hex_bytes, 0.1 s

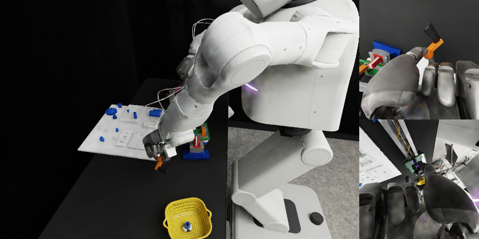R 60 518 887, 11 97 -24, 91 0 41, 46, tips -51 -68 200, -48 -123 200, -24 -78 97, -5 -82 91, 16 -87 80. L -72 639 569, 0 98 -20, -91 8 40, 8, tips -40 86 191, -41 102 192, -25 77 99, -5 79 94, 14 83 85. Camera 733, 0 61 79, 100 0 0

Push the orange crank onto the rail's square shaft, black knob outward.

8008008008008008007B38008008008008008008008008008008008008008008007907D3770905748693FFF800800800800800800800800800800800800800800800
